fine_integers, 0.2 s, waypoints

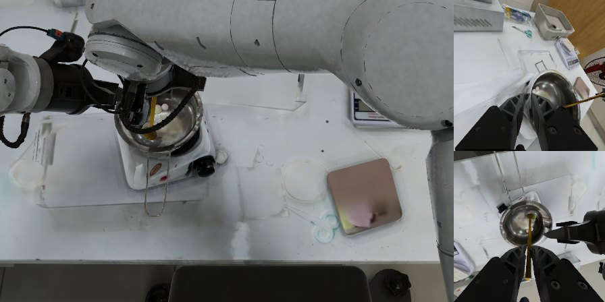R 428 156 203, 25 10 -96, 22 96 16, 10. L 456 219 122, 33 -57 -75, -45 -80 41, 9. Camera -4 0 943, 41 6 -91, 2 -100 -6
42811,15606,20294,3527,28744,1915,990,45647,21911,12218,24841,-4811,6204,853

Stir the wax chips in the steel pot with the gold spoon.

44701,16491,20191,3599,28732,1911,0,45648,21896,12232,24834,-4806,6204,0
